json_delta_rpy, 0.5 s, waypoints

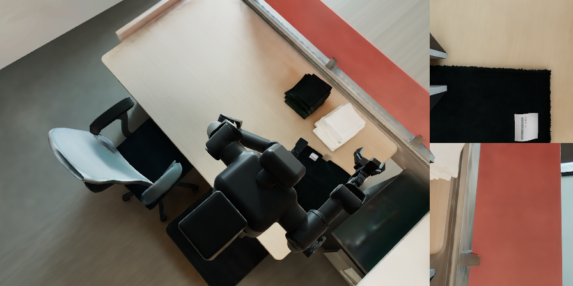R 570 -216 223, 95 15 -26, 16 -99 0, 107. L 306 20 17, 27 -3 -96, 17 -98 8, 32. Camera -305 -84 1805, 21 24 -95, 76 -65 0

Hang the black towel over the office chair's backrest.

{"left": {"position": {"x": -0.1, "y": -0.4, "z": -0.8}, "rotation": {"roll": 0.3, "pitch": 0.3, "yaw": 0.0}, "grip": 0.00}}
